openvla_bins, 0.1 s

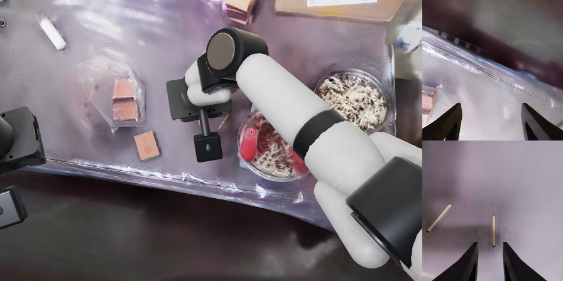R -22 -58 781, -3 18 98, -99 16 -6, 21. L -266 31 594, 0 35 94, -95 30 -11, 51. Camera 739, 0 -35 -94

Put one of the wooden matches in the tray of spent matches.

128 128 129 128 128 128 60 128 128 128 128 128 128 145
